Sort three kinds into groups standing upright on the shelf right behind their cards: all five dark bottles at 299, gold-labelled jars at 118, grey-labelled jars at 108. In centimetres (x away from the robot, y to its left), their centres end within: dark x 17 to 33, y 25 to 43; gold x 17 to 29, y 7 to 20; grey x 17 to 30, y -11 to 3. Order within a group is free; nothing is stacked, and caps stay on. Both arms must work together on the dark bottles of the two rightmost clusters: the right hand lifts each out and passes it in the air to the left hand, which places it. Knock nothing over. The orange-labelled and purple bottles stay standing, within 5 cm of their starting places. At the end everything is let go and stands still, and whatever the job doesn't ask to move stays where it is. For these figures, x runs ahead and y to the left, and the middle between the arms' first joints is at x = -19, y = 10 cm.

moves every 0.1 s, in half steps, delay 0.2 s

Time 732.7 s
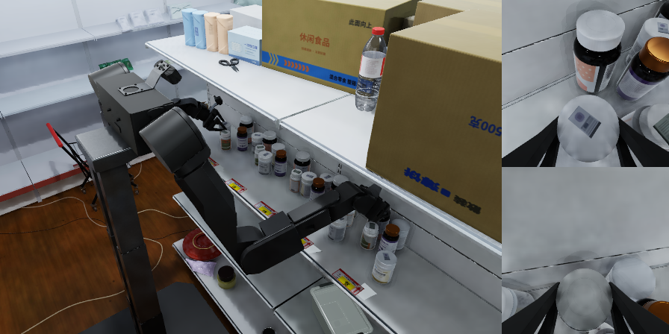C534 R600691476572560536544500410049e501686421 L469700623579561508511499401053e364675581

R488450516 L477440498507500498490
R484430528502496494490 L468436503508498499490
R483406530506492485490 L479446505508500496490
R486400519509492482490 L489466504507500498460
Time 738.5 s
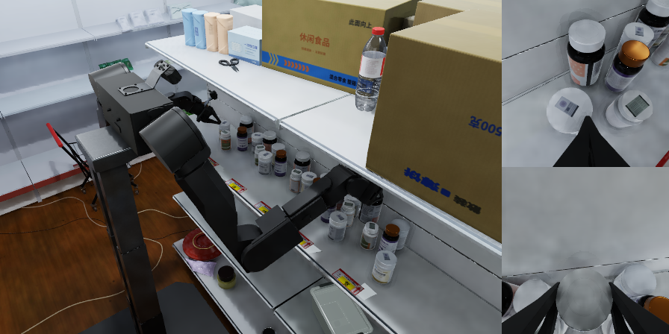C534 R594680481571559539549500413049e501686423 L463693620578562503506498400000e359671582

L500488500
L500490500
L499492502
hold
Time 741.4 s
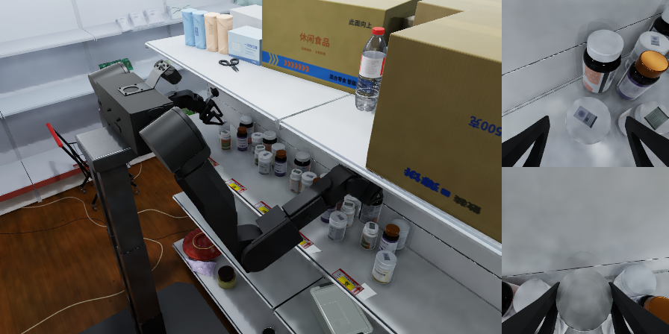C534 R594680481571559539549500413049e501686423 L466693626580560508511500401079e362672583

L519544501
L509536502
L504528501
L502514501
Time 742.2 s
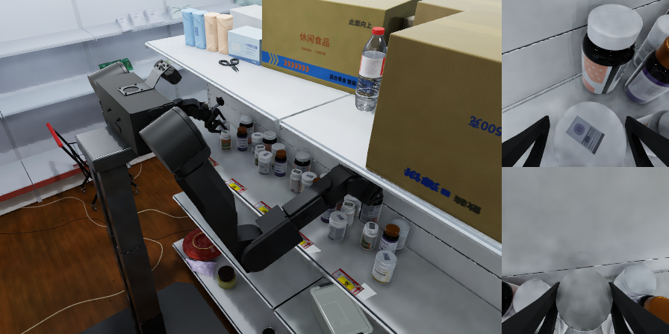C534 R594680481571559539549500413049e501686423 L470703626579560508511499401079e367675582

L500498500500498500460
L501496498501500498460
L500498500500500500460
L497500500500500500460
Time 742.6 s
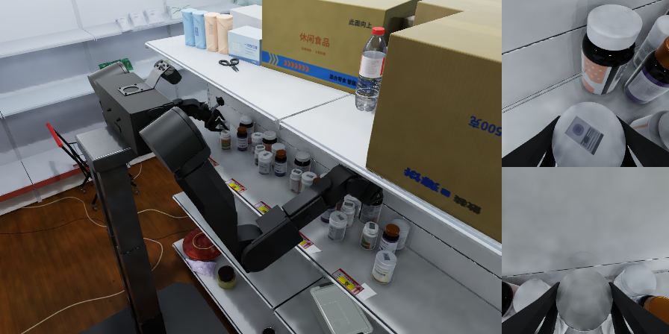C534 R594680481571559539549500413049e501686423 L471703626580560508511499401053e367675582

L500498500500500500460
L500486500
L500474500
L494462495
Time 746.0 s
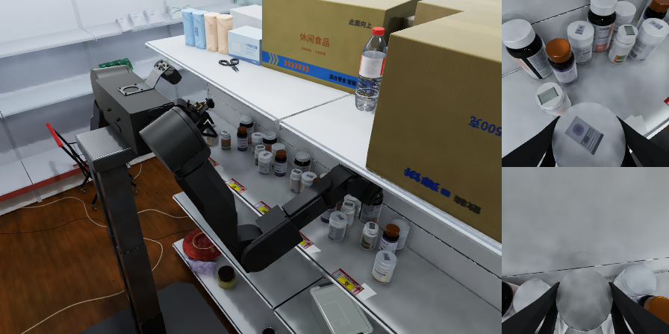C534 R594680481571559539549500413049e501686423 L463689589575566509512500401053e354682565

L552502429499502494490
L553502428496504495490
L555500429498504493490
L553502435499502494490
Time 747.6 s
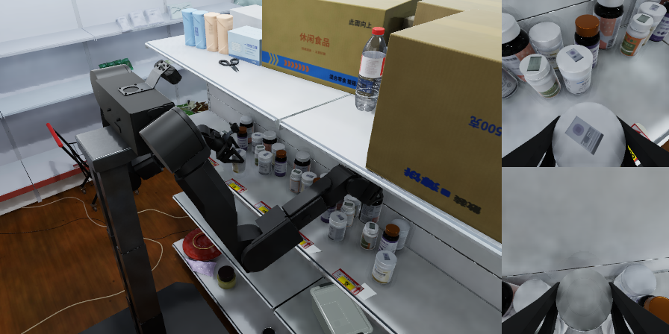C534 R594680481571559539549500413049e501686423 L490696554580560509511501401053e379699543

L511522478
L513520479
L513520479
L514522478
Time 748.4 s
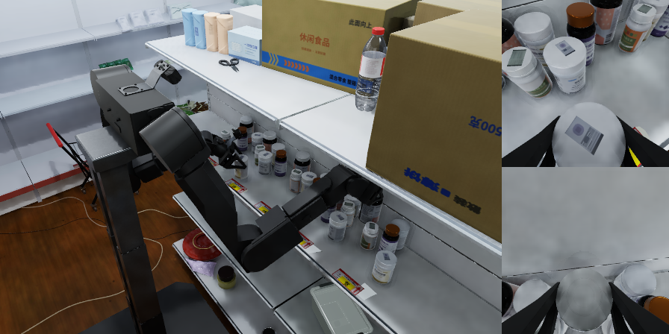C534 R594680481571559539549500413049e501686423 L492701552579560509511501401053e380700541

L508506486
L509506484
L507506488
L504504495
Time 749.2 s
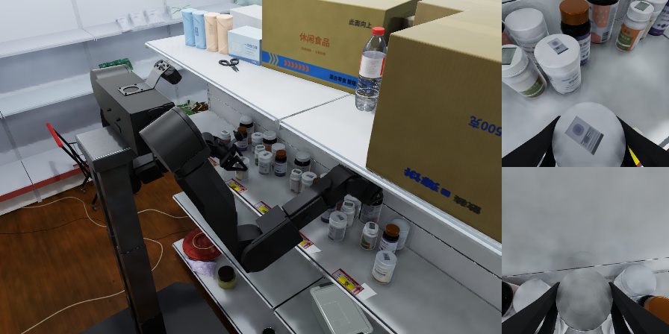C534 R594680481571559539549500413049e501686423 L493702550579561508511499401053e381700540

R500480497502496497490
R499460494503494492490
R497436483507492488490
R497420478509490484490
R487424483509490482490
R476436495511488481490
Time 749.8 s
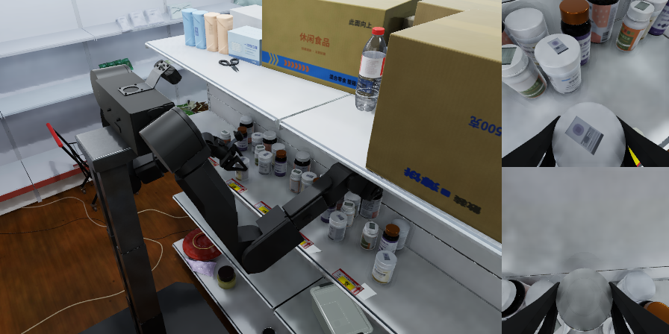C534 R592673482570554546554501416049e501685421 L493702550579561508511500401053e381700540

R459454512513484482490
R447470518509482484490
R441478526511480486490
R439480529512480487490
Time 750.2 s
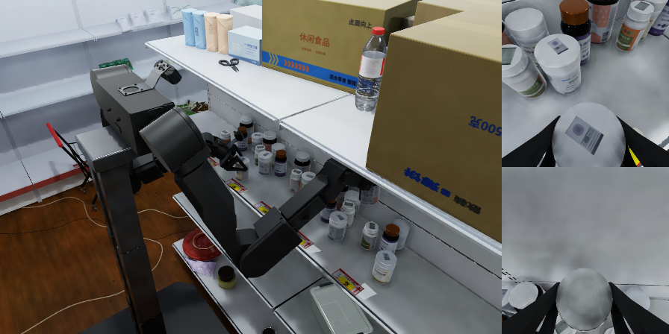C534 R587661483571541558563500422049e500685417 L493702550579561508511500401053e381700540

R439486529511482488490
R436488533512482491490
R435492531509482494490
R435494531506480495490
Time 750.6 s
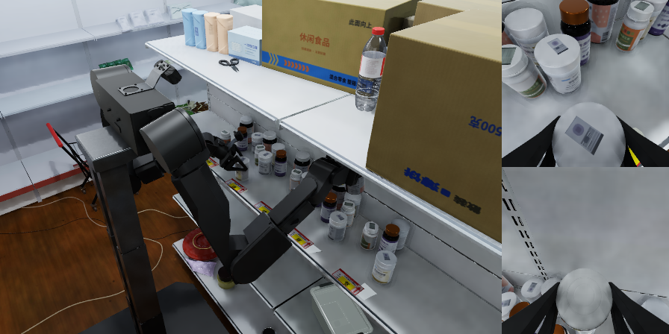C534 R575658489565531570573499432049e494688415 L493702550579561508511500401053e381700540

R431500533505480496490
R431504533504480498490
R428508534503478500490
R432510532501480498490
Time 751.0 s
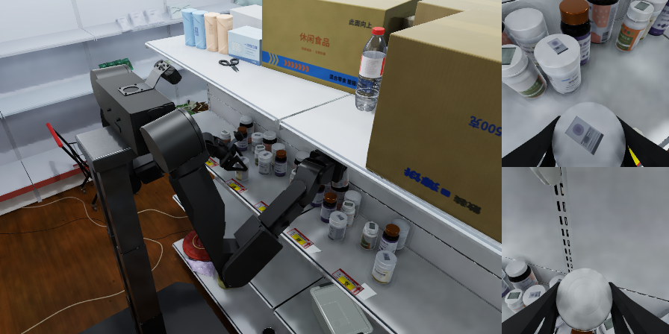C534 R562657495556526579582499442049e489690414 L493702550579561508511499401053e381700540

R432512535500480500490 L500500500501500498526
R428514537500478503490 L500500500501502498526
R432510539499476502490 L498480499500502500523
R436510540495476504490 L497460500499500502506
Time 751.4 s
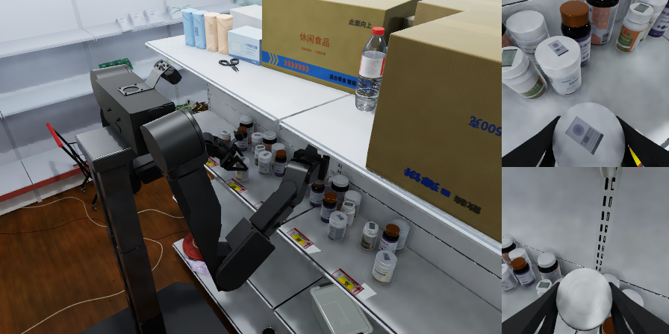C534 R549659501544525586589499454049e485691413 L493702550580560509511500401063e381700540

R443510547492474504490 L503436500499504494500
R445508551489472504490 L512416501502506487500
R454504556486472502490 L516436502504516481500
R461500560487474501490 L518456496503528475500
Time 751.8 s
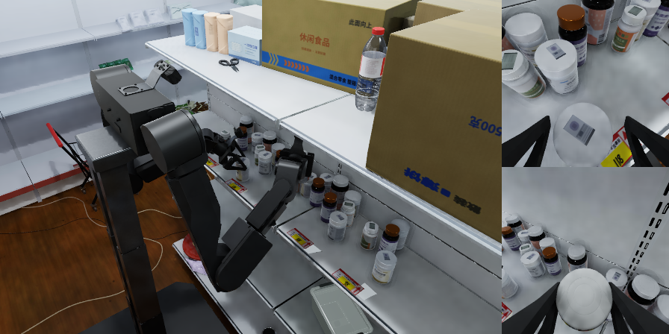C534 R536663509528532591596501471049e485691413 L492697549578562506509499400077e383700541

R463508560484474501490 L510480510504528481500
R463514557483472503490 L509494519503526482500
R465514558483472503490 L513496519501526481500
R468514561483472500490 L513500517499528484500
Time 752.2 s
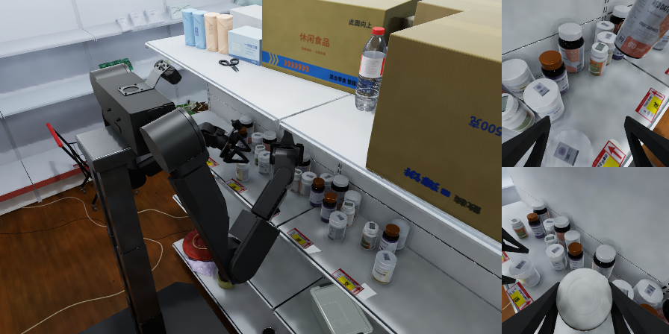C534 R526665520509542590599500490049e494689419 L496687544588547488488498401077e383698549

R468518563483472500490 L515498521499528484507
R467518565483472500490 L516498519499526484507
R468518561484474501490e557466547 L515498516496526485507
R474514555486478499490e555462540 L514500511495526486500
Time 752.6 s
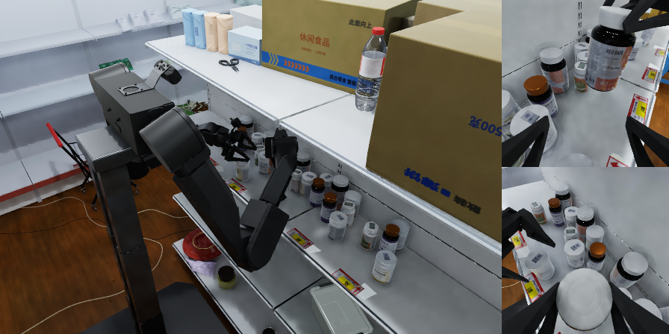C534 R519669531492553584600499510049e503686428 L500685544589532467466499406081e384694559

R488512533490488497490 L509506514498516493500
R492506521496496499490 L517508507498508499500
R484506518e513490509 L522504497498508499500
R480504520e516486509 L528498493498508496500
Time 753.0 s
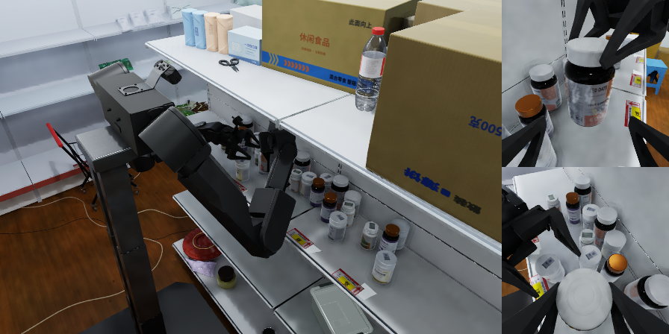C534 R513671539482559579597500523049e510681435 L503683543585522453452499412086e388691566

R485500514498496496490 L524496495
R497492508 L518498493
R500492507 L513498492
R497492508 L515496493
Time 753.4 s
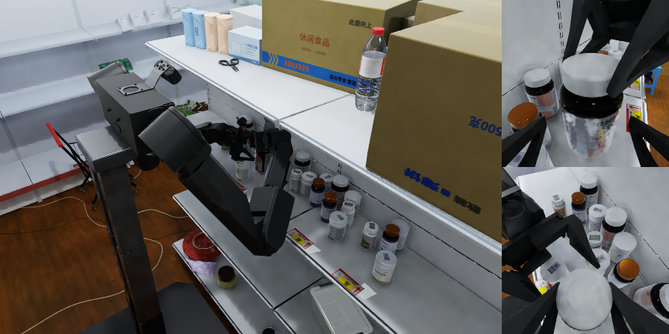C534 R509672542480560578597502524049e511680436 L506684542584520449448499414086e392690567

R495494506e517486500 L518496493
R494492508e517484500 L516498495
R494492505 L516498495
R503494502 L511498498
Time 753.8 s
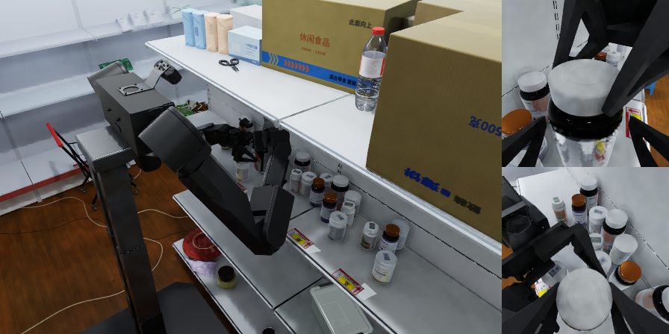C534 R507672544479559578597502524049e512680437 L509684540583520448448499415086e394691566

R506494502 L507498500
R506494502 L502498504
R506494502 L502498504
R506494502 L502498504
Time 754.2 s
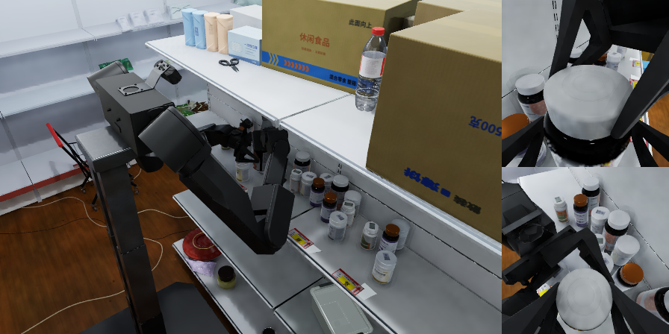C534 R507672544480560578597501524049e513679437 L510684539583520448448499415086e396691566

R503496502 L502498504
hold
hold
hold
hold
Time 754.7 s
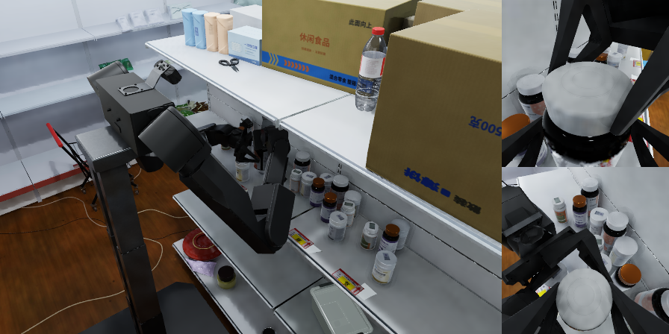C534 R507671544480560578597500524049e513679437 L511683539583520449448499415086e396691566

L499500502500500500460
L499500502500500500460
L499500502500500500460
L499500502500500500460
L499500502500500500460
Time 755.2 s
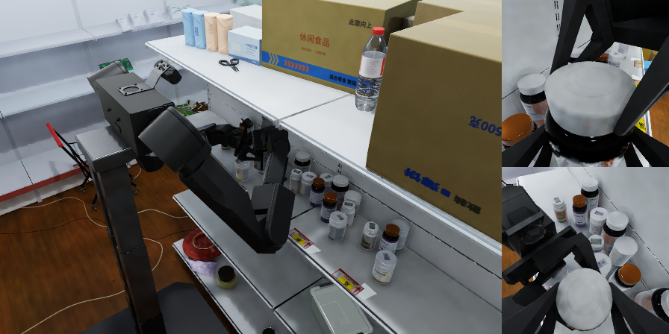C534 R507671544480560578597500524049e513679437 L511684540584520449448499415062e396691566

L500500500500500500460
R500500500500500500522
R500500500500500500522
R501500498500500500520
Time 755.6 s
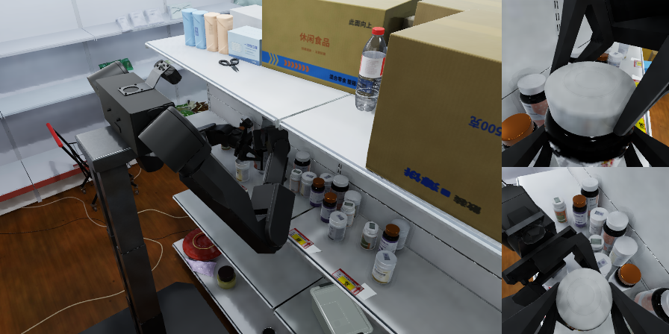C534 R507671544480560578597500524049e513679437 L511684540584520449448499415062e396691566

L498496499
R500504497 L498496499
R500504497 L500496497
L500494497
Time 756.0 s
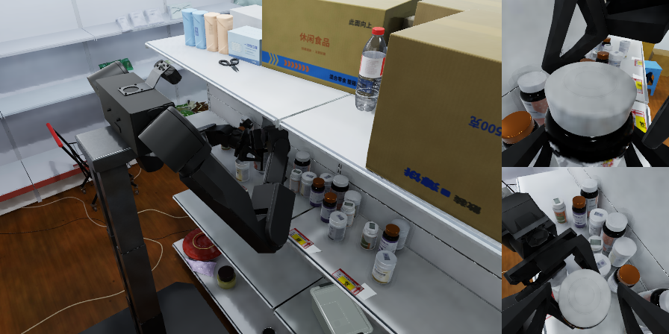C534 R507671544480559578597500524069e514678437 L511684540584521449448498414062e396691566

R504500478 L489488504501498498490
R509494457 L477484511
R521492438499504502500 L477466511500490497490
R524498431499506502500 L484456518498482499490
R530504433499514502506e496486420 L481450526500480497490
R537510436500520500506e490488423 L475454534501478496490
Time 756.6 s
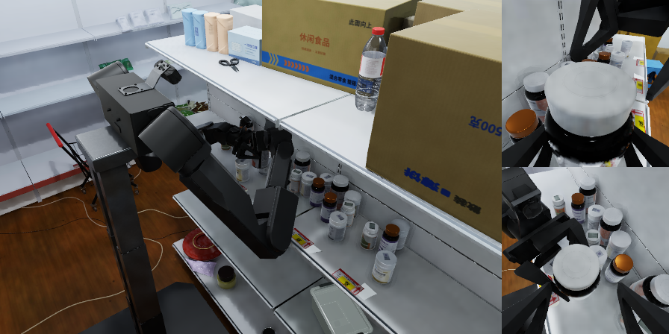C534 R510669536482559578597500523069e514677429 L509682541585523453452499412062e394691566

R539512434498522499508 L466468550501476496490
R539514437499524502506 L460486555500476497490
R539512440500524500500 L454498566502476501490
R543514438498526499500 L453500570502476501490
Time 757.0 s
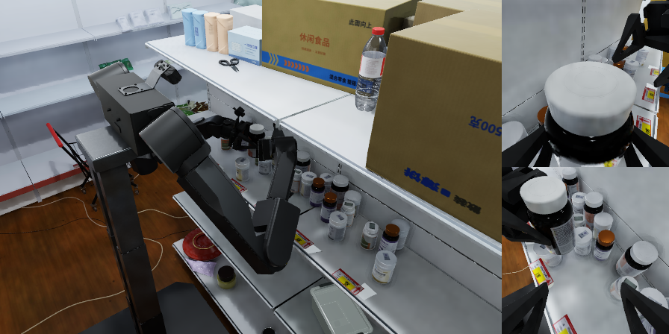C534 R518670524492560580600500510077e512674415 L505675548592521466466498406062e389693563

R541514438499524502500 L454500566503476500490
R541514438499524502500 L455504564503474500490
R543514438500524500500 L452518554502474501490
R543514438498524499500 L453530547503474500490
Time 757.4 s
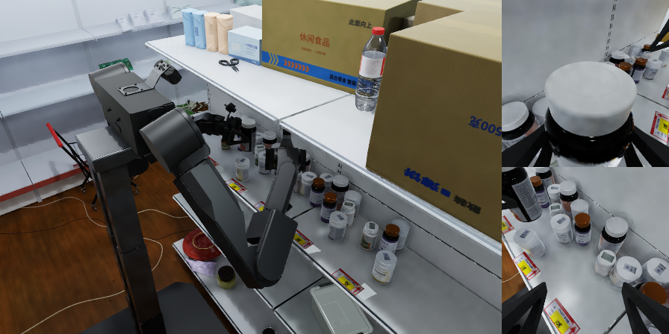C534 R526672512506559580600500493079e507673403 L497676561596522482482498402062e379693561

R543516438497526500500 L455546531500476500490
R542512439499526502500 L457556521500476500490
R542514436499524502500 L460560510498476499490
R542514436498524499500 L466562500494476498490
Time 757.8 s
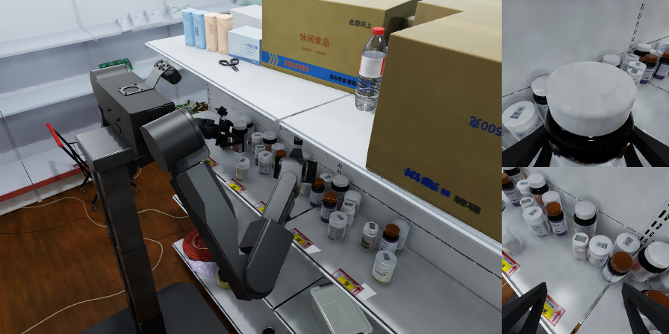C534 R536674501520559578597500475079e501671394 L489683570598522500500501400062e369694554

R546516434497526500500 L468564499496476499490
R543518438499524502500 L469566502496478499490
R545518436499526502500 L472560501496480502490
R548522431496528502500 L474554501495482504490
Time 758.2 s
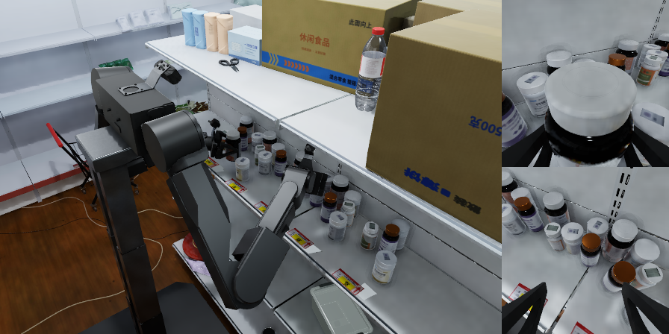C534 R544675490532559574592500460079e496669386 L483694570597520515515501401062e362695542

R547522433498526503500 L482538501496488499490
R550520432499526502500 L485532504497490500490
R551522431498528503500 L489522504499492502490
R548524431496528502500 L494512501
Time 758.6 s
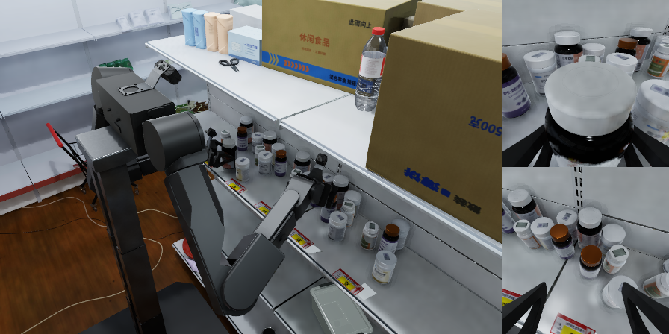C534 R552677478544558568584500445079e491668381 L479702570595520524525500403062e360696534

R548522431496526502500 L497506500
R544524430498526503500 L496506502
R547524430499526504500 L496506502
R544526430499526504500 L496506502
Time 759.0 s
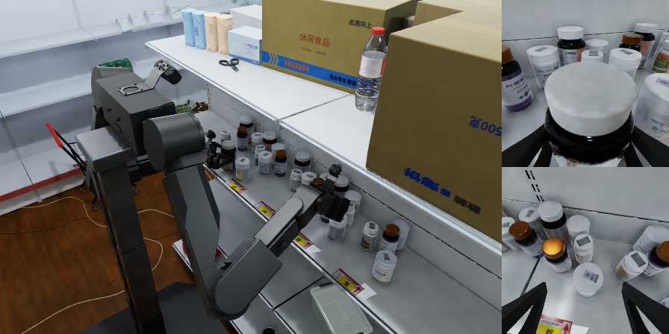C534 R561679466556559559573500432079e487668378 L478703570594521526526500404062e359696532

R547526430500528503500 L496506502
R545526429498528503500 L499504502
R544528430499528504500
R543530432499526504500
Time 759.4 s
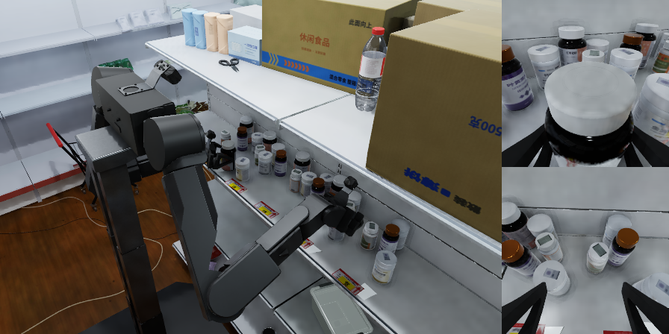C534 R570681454565558549560499420079e484667377 L478704570594520526527499404062e359696532

R543532432499528504500
R540530435500526503500e492516511
R525522459500516503500
R525522466500516503500
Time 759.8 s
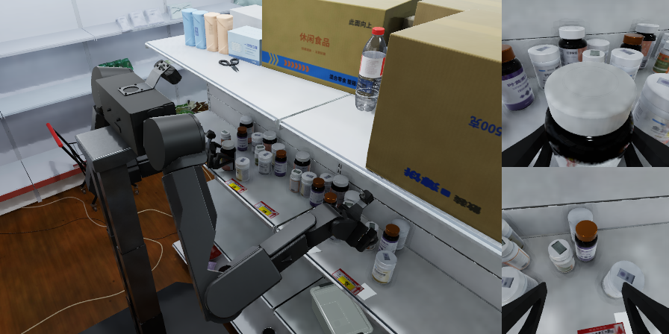C534 R579684442572559536546499411079e484668377 L478704570594520526527499404062e360696532

R530516470502514501500
R529518471503514502500
R520520473500512503500
R513514482502508501500
